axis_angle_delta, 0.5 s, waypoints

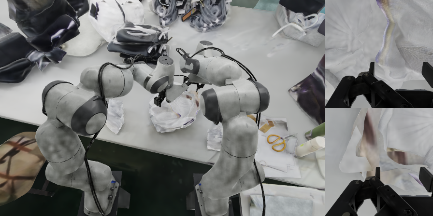R 584 -203 123, -17 8 -98, 8 99 7, 64. L 459 -24 161, -3 1 -100, -73 69 2, 76. Camera -129 -22 1104, 50 1 -87, 3 -100 1

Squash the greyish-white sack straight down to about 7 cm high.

right position: 0.0 -0.9 -2.6; rotation: -0.68 0.34 -0.66 5.7; gripper: 8.1
left position: -2.5 1.0 -7.5; rotation: -0.12 -0.46 0.88 2.8; gripper: 7.7
